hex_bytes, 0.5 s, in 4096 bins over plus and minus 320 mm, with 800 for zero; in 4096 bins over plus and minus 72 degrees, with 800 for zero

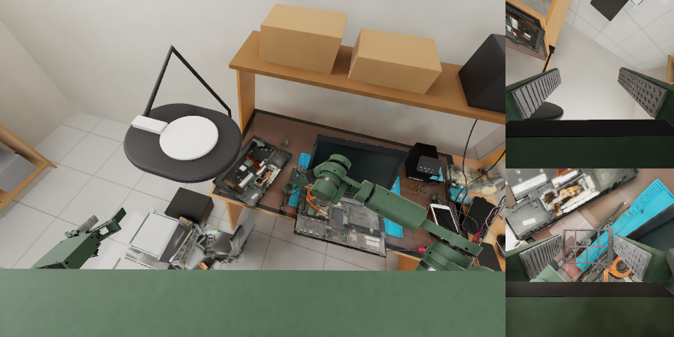R 172 789 449, -17 93 33, 89 0 45, 79. L -433 636 258, 1 54 84, -96 25 -15, 85. Base. Camera 866, 0 83 56, 100 -1 0

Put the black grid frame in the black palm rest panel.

8008008008008008001E280080080080080080000089180C852
